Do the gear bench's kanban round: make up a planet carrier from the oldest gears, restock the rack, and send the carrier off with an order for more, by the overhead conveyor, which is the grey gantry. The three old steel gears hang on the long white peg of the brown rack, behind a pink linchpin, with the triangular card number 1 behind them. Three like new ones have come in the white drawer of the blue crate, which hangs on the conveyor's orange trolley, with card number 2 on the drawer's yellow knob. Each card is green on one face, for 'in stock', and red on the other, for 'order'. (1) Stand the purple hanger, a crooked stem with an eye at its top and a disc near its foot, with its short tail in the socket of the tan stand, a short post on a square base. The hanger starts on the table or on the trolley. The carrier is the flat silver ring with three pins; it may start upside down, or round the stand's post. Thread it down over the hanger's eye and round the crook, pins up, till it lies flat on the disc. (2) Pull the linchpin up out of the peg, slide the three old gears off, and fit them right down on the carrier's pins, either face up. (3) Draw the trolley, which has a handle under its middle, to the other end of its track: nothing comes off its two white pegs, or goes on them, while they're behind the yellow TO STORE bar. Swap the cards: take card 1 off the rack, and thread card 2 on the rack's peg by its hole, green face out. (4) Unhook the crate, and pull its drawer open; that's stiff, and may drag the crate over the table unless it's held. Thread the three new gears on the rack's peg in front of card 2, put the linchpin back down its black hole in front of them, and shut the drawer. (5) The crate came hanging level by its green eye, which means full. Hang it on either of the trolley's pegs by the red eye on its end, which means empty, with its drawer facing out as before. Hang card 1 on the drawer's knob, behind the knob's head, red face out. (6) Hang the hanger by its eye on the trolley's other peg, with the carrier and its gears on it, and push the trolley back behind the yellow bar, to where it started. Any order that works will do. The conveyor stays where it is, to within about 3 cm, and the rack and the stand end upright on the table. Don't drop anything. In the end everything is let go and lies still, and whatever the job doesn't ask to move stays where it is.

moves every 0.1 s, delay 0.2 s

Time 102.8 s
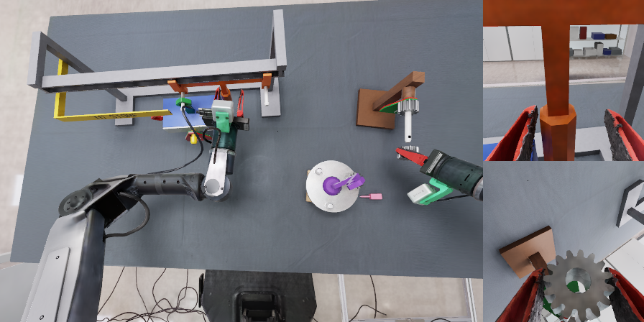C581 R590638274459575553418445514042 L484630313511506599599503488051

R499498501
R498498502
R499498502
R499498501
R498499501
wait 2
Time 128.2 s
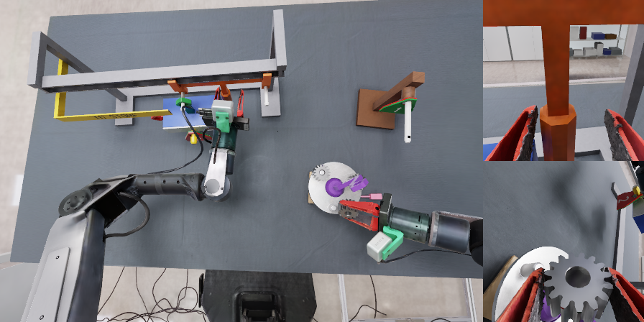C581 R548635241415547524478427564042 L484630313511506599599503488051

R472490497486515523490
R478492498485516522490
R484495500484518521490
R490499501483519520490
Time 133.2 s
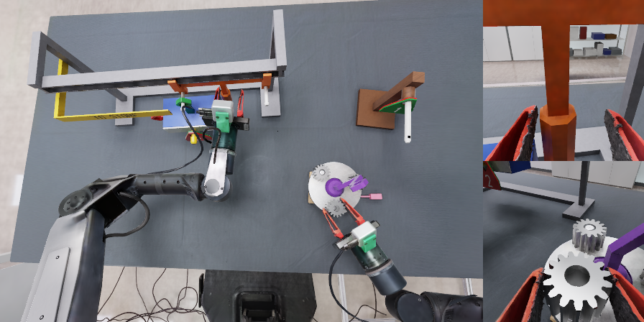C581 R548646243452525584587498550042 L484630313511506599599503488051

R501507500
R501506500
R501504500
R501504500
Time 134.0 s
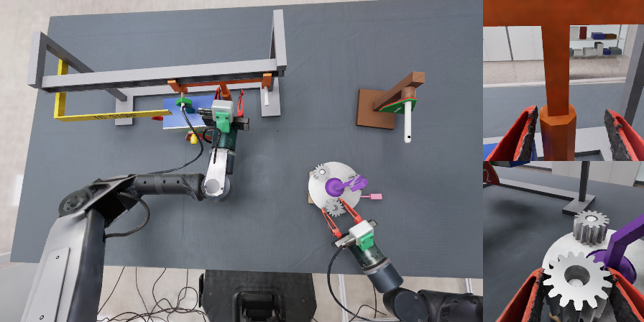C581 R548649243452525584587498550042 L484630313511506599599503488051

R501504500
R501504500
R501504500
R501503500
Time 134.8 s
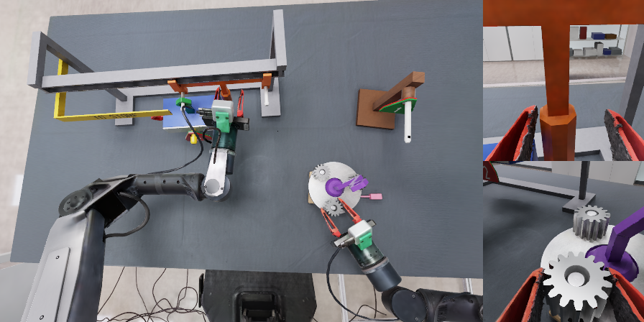C581 R548651242452526584587498550042 L484630313511506599599503488051

R501503500
R501503500
R500504500
R500504500
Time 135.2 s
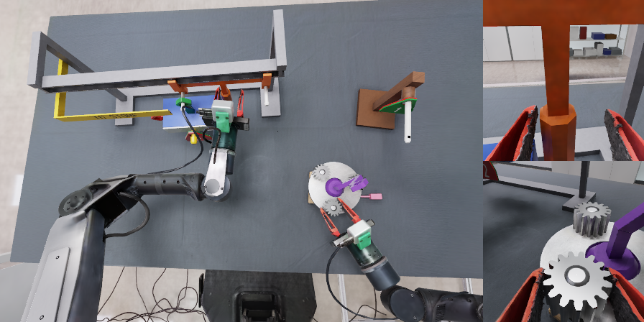C581 R548651243452525584587498550042 L484630313511506599599503488051

R500504500
R501503500
R501503500
R501503500
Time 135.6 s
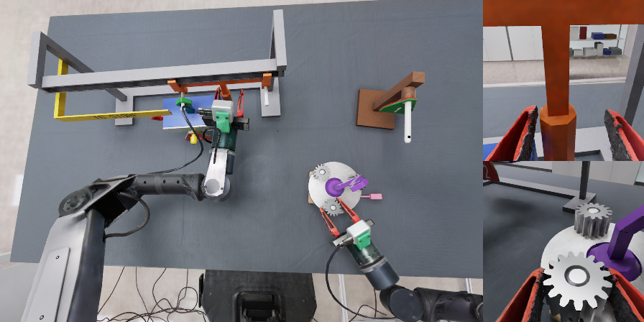C581 R547651243452525584587498550042 L484630313511506599599503488051

R501503500
R501503500
R501503500
R501503500
R501502500
R501502500
R501502500
R501502500
R500500500
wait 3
R500500500500500500523
R500500500500500500523
R499498500501500500516
R499497500
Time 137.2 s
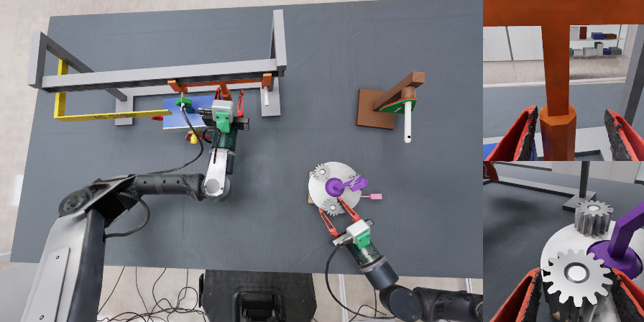C581 R548652243453526584587498549061 L484630313511506599599503488051

R499497500
R499498500
R500498500
hold
hold
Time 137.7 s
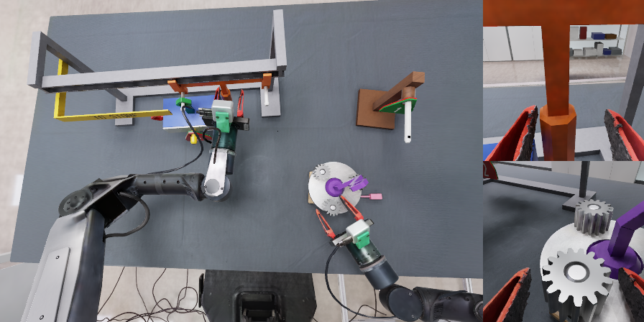C581 R548652243452525584587498550063 L484630313511506599599503488051

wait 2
R503490501502500503500
R509467504507501509500
R515449505511500512500
R515455503510500508500
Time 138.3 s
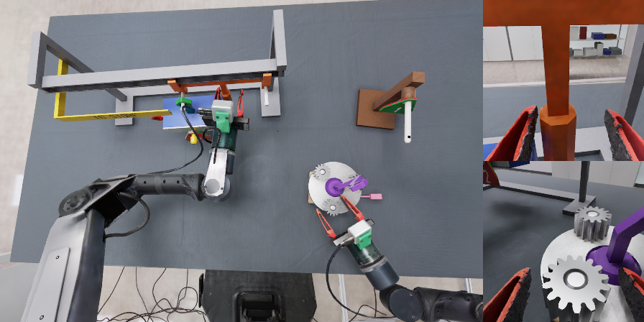C581 R548647243451518585587502549063 L484630313511506599599503488051

R511478503506500502500
R505493502
R502498502
R501499502
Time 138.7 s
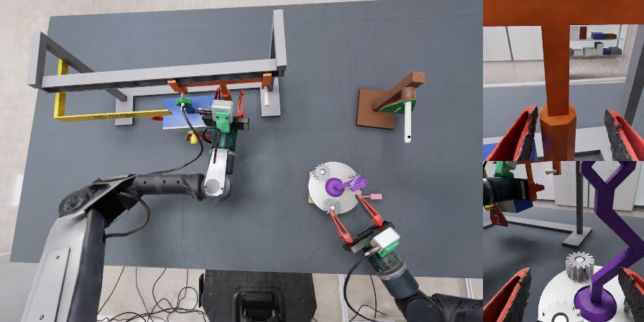C581 R551635243450507586586505550063 L484630313511506599599503488051

R501499502
R501498501
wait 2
R503493504503500501500
R509479510509498503500
R514470513515496503500
R514475511513496501500
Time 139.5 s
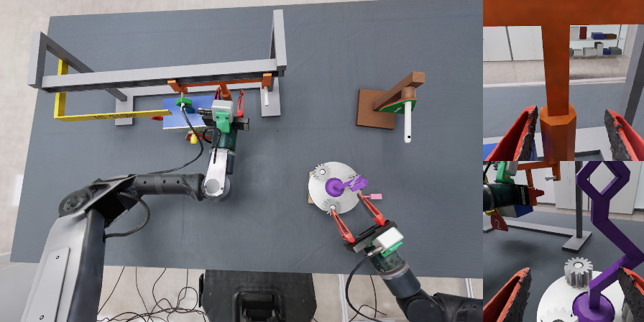C581 R552631245449500586586506551063 L484630313511506599599503488051

R509489506506498499500
R504497502
hold
hold
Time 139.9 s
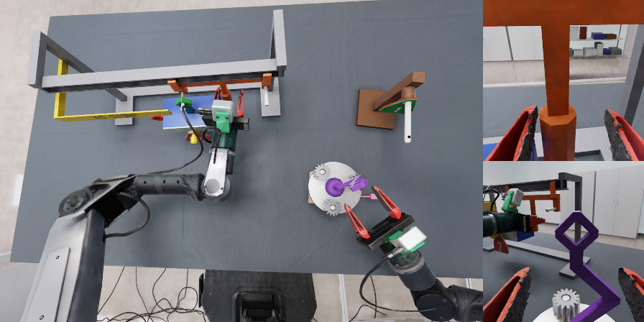C581 R556625248446490583584501554063 L484630313511506599599503488051

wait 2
R495500509501501499500
R486500524501503499500
R481498529501503500500
R484495517
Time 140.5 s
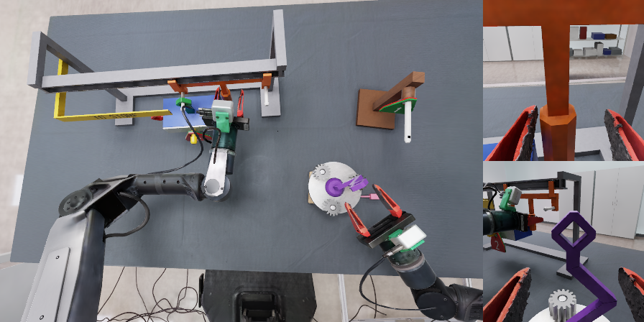C581 R555626251448492585585498552063 L484630313511506599599503488051

R492495506
R497499502
hold
hold
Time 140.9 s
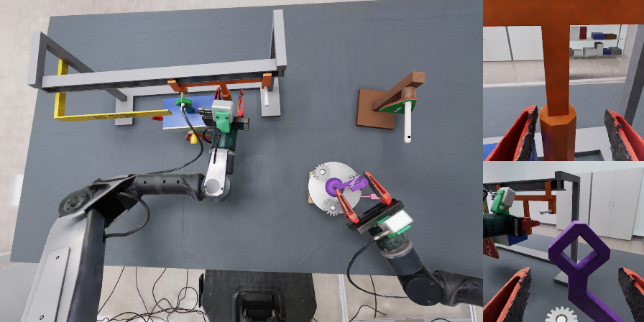C581 R551624256448489585585498552063 L484630313511506599599503488051

hold
R499501500499501500460
R499501500499500500460
R500500500500500500460
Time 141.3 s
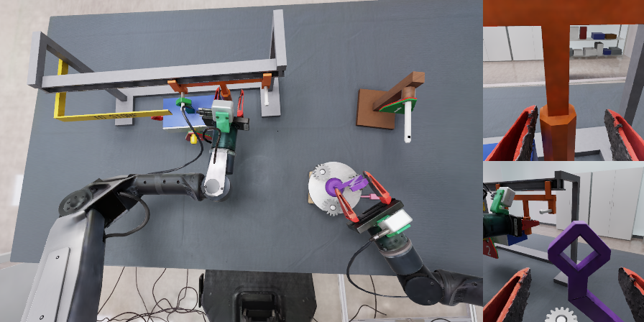C581 R551625256448490585586498552049 L484630313511506599599503488051

R500500500500500500469
R499500499500500500482
R499500499500500500484
R499501499500500500484
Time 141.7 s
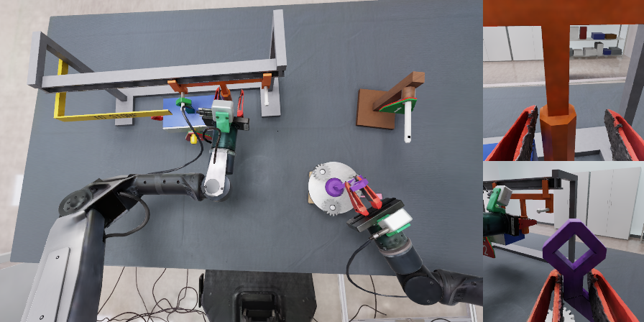C581 R552624256449490586586498551016 L484630313511506599599503488051

R499500499500500500484
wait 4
L494498489501501500500
L481494466503504500500
L468491447504504500500
L465496454502502500500
L477502477
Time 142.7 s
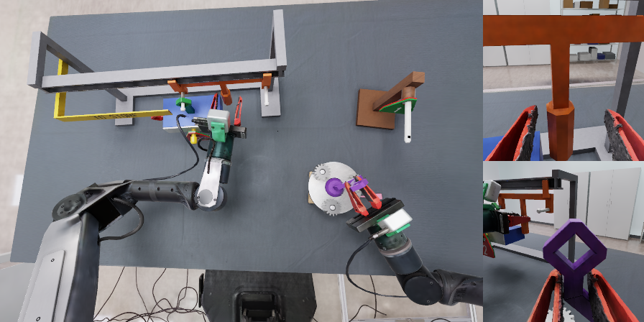C581 R552624256449490586586498551016 L480626302517501599599503483051

L490503494
L498501500
hold
hold
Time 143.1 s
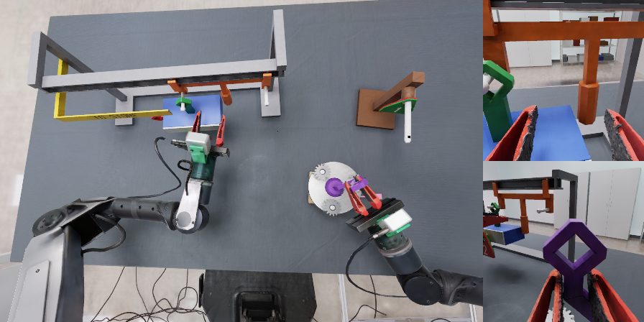C581 R552624256449490586586498551016 L474626296517502599599503483051

L486503493499499500500
L455509478497497500500
L429513464496495501500
L432514468495494503500
L461510483496496503500
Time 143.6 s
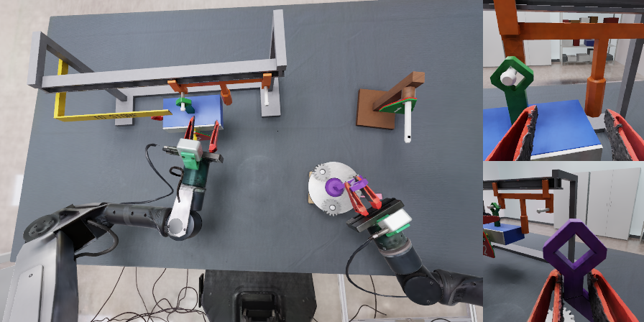C581 R552624256449490586586497551016 L462627289515503599599502485051

L487504494
L499501498
hold
hold
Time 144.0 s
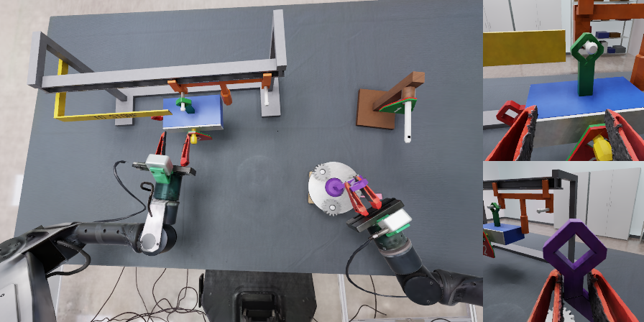C581 R552624256449490586586497551016 L452630285511506599599505489051

hold
R500497500
R500494500
R500491501
R501489501
R501479500
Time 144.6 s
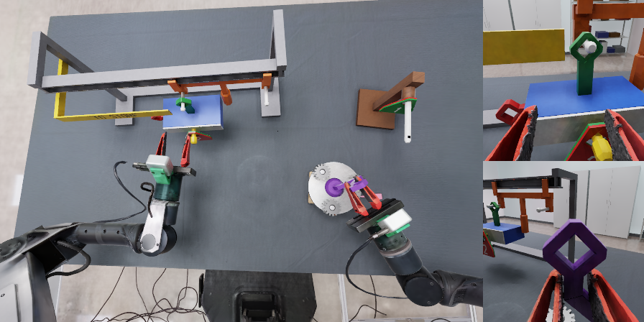C581 R552625256450492586586498550016 L452630285511507599599504489051

R501468500
R501459501505500500490
R502457503506500500489
R494448510508500501489
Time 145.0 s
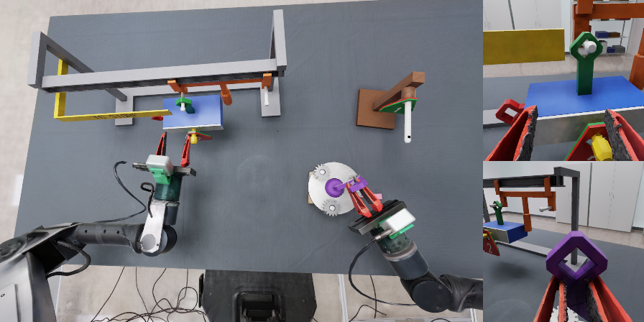C581 R551622255448498586586501552011 L452630285511507599599504489051

R487445517509501501489
R489454514510501502490
R493460508512500503490
R497471504510500502490
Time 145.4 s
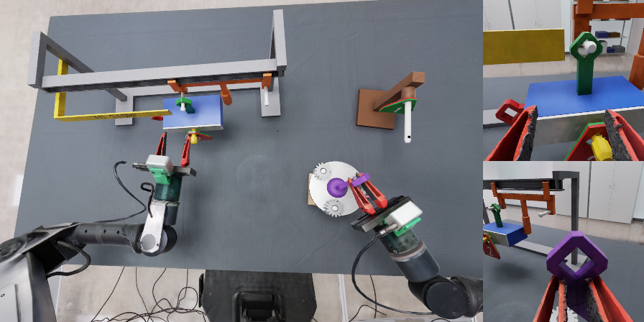C581 R548613258449499586586501551012 L452630285511507599599504489051

R501478503509501501490
R502478503509501500490
R502478503509501500490
R502483503506501501490
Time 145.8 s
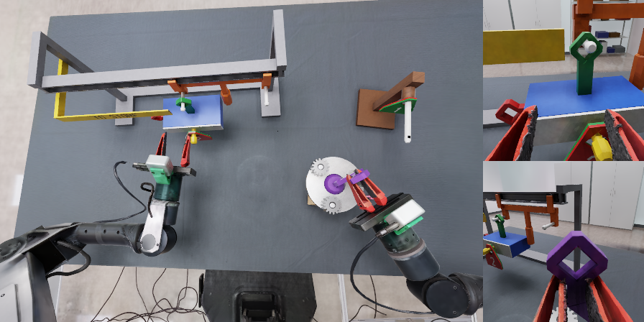C581 R547610259448496586586500552011 L452630285511507599599504489051

R501489501504500500490
R501495500
R501497500
hold
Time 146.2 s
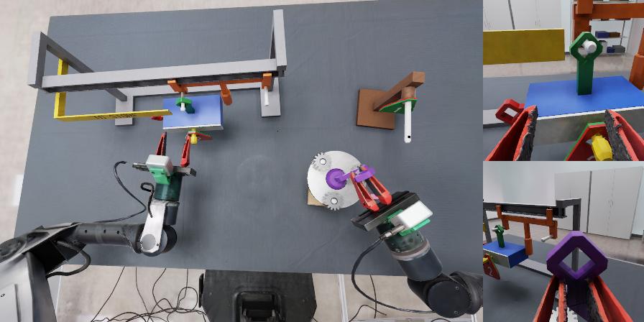C581 R547606259449492586586498551011 L452630285511507599599504489051

hold
R499502503
R495508512500502501490
R490516525501505501490
R480524537501506502490
R468528543500506503490
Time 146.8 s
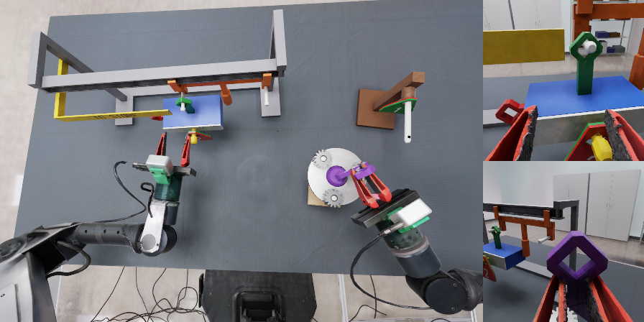C581 R547608264452490587588497548011 L452630285511507599599504489051

R455527545500506503490
R443523544500506503490
R434518541500505504490
R428512535500503504490
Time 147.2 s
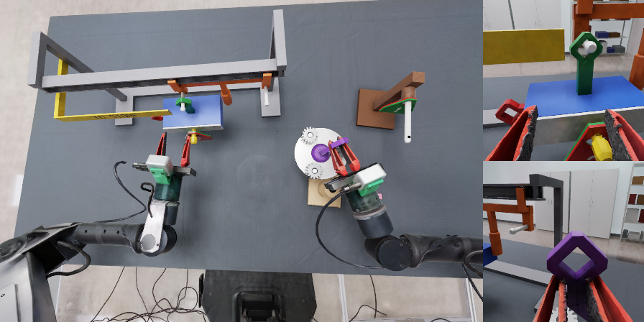C581 R538621282465491593594497535011 L452630285511507599599504489051

R427506528500502502490
R433500521500502502490
R444496514501501502490
R460494507
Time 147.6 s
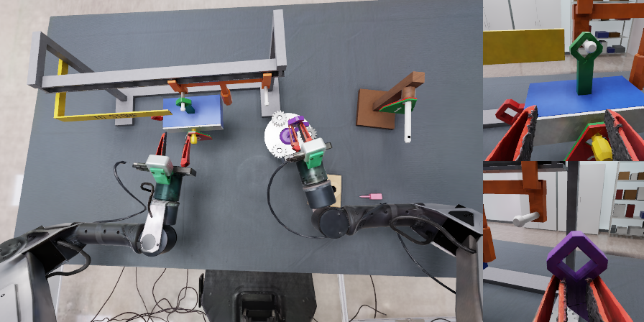C581 R518628294473493596596498527011 L452630285511507599599504489051

R477494503
R489495503
R495497504
R496497503
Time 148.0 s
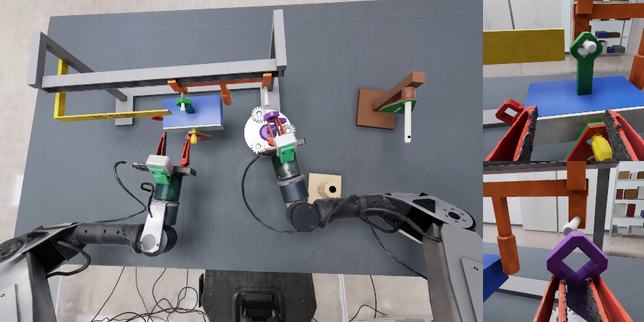C581 R509627295473492596596500527011 L452630285511507599599504489051

R495496502
R494496502
R494496502
R496498501
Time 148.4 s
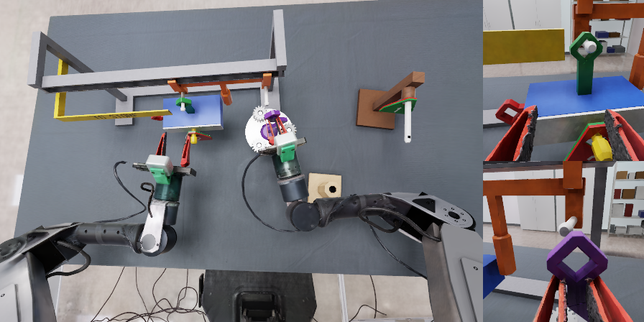C581 R509627296474491596596499526011 L452630285511507599599504489051

R498499500
hold
hold
hold
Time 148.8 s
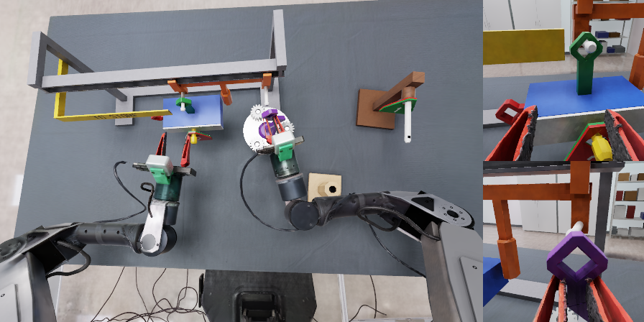C581 R508626296473491596596499527011 L452630285511507599599504489051

R499498502498500500490
R496494505496500500490
R495490505497499500490
R495488502
R496491500
R498497499
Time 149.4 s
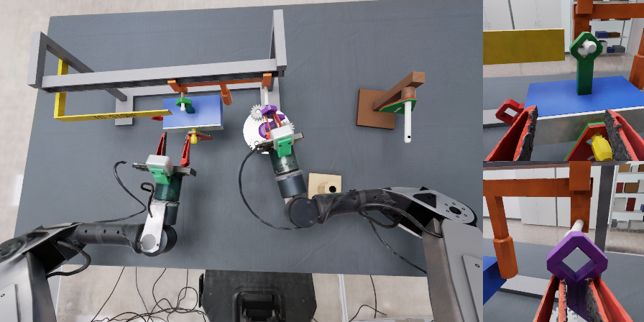C581 R507625298473495596596500527011 L452630285511507599599504489051

R498499499
R499499499
R499499499
R499499499
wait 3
R499500501
R499500502
R500500503
R500500504
R500501504
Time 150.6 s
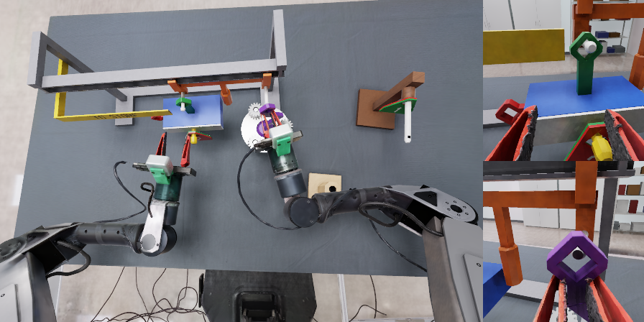C581 R506624298472495596596500528011 L452630285511507599599504489051

R500501504
R500501504
R500501504
R500501504
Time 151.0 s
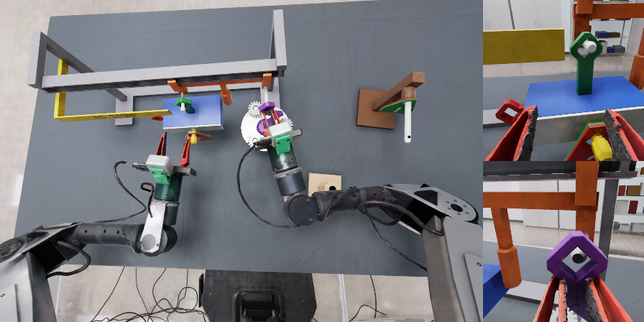C581 R506624299472495596596500528011 L452630285511507599599504489051

R500501504
R500501504
R500501504499499500490
R500501504
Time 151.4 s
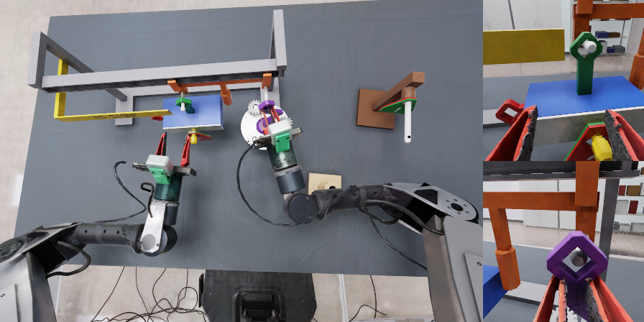C581 R506624300472495596596500528011 L452630285511507599599504489051

R501500504
R501500505
R501500505
R502500505
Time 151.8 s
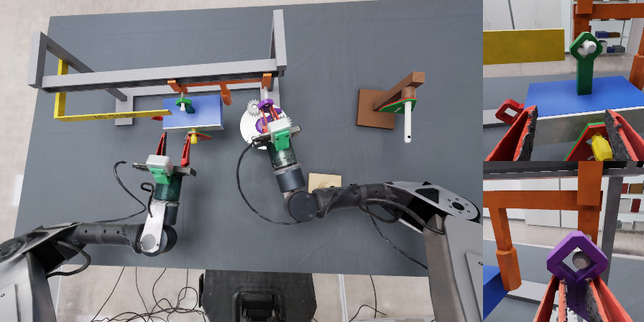C581 R506624301471496595596500529011 L452630285511507599599504489051

R501501505
R501501504
R501501503
R501501502
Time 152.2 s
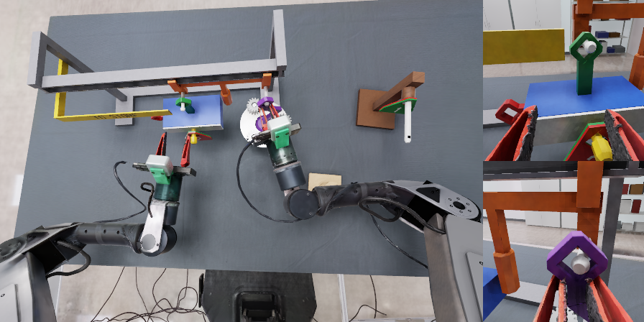C581 R506624302471495595596500529011 L452630285511507599599504489051

R501501502
R501501502
R501501502
hold
hold
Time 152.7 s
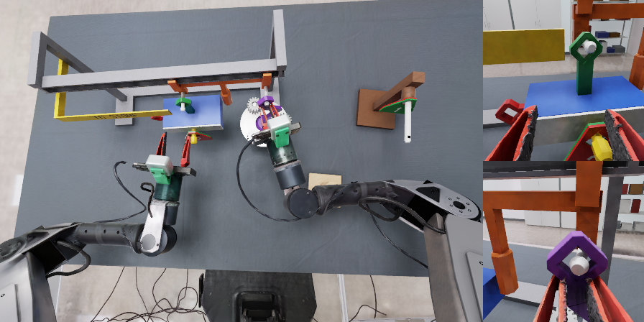C581 R506624302471495596596500529011 L452630285511507599599504489051

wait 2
R501502503
R501507507
R501509509
R500506505
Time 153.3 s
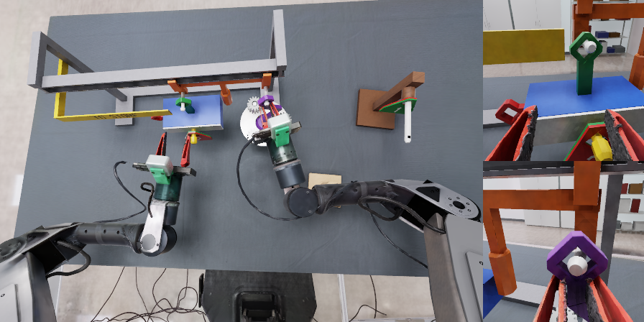C581 R506625304471495596596500529011 L452630285511507599599504489051

R500506501
R500506499
R500505499
R500506499
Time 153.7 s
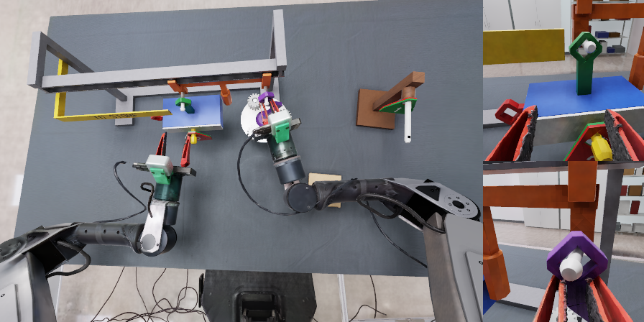C581 R506625305471494596596500529012 L452630285511507599599504489051

R500506499
R500505499
R500505499
R500505499
R500505499499500500540
R500505499499500500540
R501508499497501500540
R504513500495501500540
R504514500495501500540
R505510500497501499530
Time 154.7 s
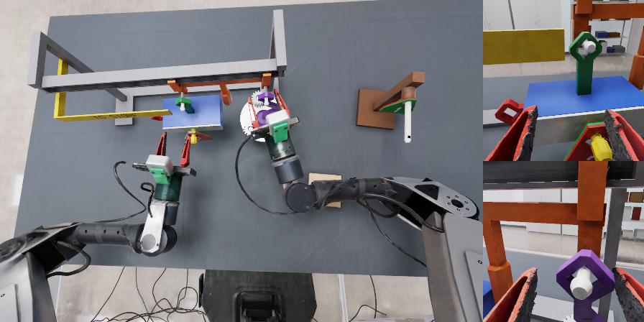C581 R505623305470492595595500530068 L452630285511507599599504489051

R503507500498501499513
R503505500
R503503500
R502502500
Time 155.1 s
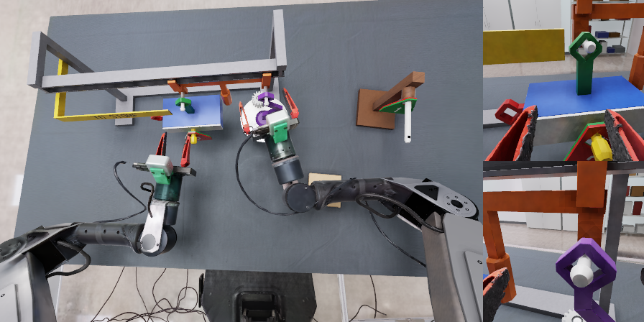C581 R505624305470494595595501530097 L452630285511507599599504489051

hold
hold
hold
hold
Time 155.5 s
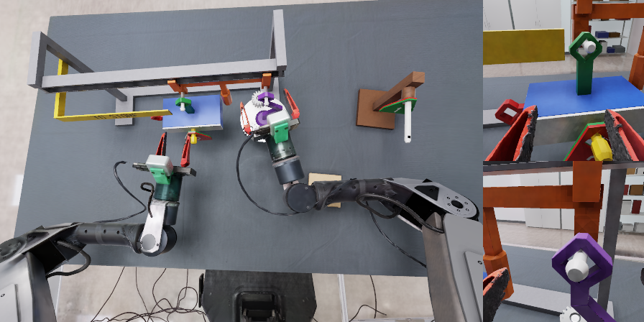C581 R505625305471494595596501529097 L452630285511507599599504489051

hold
R503501490
R509502472
R511503466
R508505480
R504504494
R502500500
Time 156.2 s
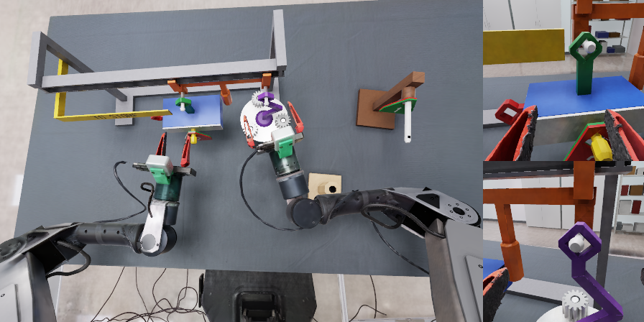C581 R508626295470495595595501530097 L452630285511507599599504489051

hold
R501498501
hold
hold
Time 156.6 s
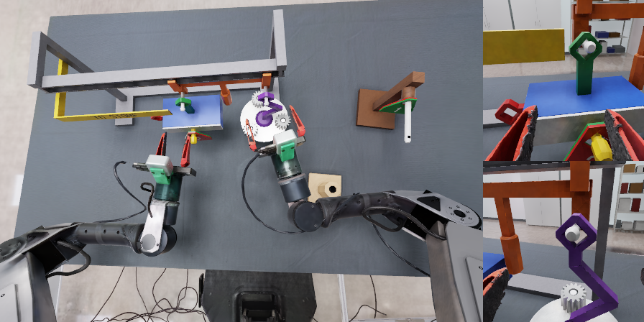C581 R508626295471495595596501530097 L452630285511507599599504489051

R504500501502500500500
R515500503504501500500
R533503505507502498500
R550506505510503496500
